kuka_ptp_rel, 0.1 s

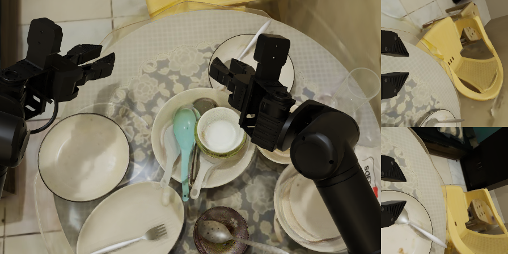R joints -36 -17 34 -89 -73 44 -37, 615 4 125, 66 37 -65, 22 -92 -31, 32. L joints -21 32 -2 -111 17 72 -27, 587 260 158, 68 -31 -67, -42 -91 0, 27. Camera 203 25 954, 30 4 -95, 13 -99 0

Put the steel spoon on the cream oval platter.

R: PTP_REL {A1 0.34, A2 1.02, A3 -0.74, A4 2.00, A5 0.83, A6 -2.42, A7 -0.68}
R: GRIP(32.9)
L: GRIP(25.7)
